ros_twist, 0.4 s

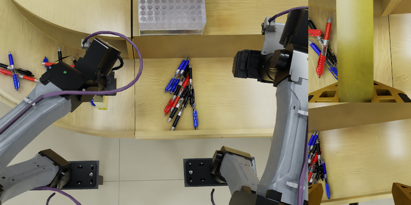R 237 -293 223, 42 -5 -90, -13 -99 0, 74. L 247 103 133, 44 -2 -90, -5 -100 0, 19. Camera -41 -25 837, 30 -2 -95, -2 -100 1

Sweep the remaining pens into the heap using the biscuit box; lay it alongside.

right_twist: {linear: {x: 0.000, y: 0.000, z: 0.000}, angular: {x: 0.00, y: 0.00, z: 0.00}}
right_gripper: {position: 0.075}
left_twist: {linear: {x: 0.020, y: 0.135, z: 0.003}, angular: {x: -0.01, y: 0.00, z: -0.18}}
left_gripper: {position: 0.000}
